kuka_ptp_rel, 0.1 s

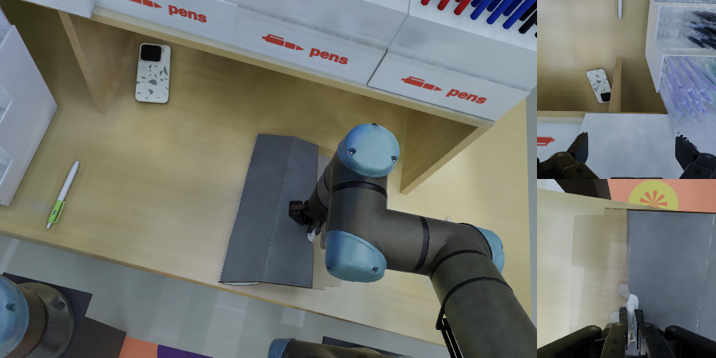R joints 94 -107 144 -126 -91 -3, 272 -162 70, -4 0 -100, -9 100 0, 9. L joints 73 -126 112 -104 -82 -14, 382 348 423, 48 -1 -88, 4 100 0, 87. Camera 0 0 866, 40 -7 -91, 17 -97 15

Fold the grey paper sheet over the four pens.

R: PTP_REL {A1 -0.50, A2 0.44, A3 0.91, A4 -1.71, A5 0.07, A6 -0.49}
R: GRIP(0.0)
L: GRIP(87.5)
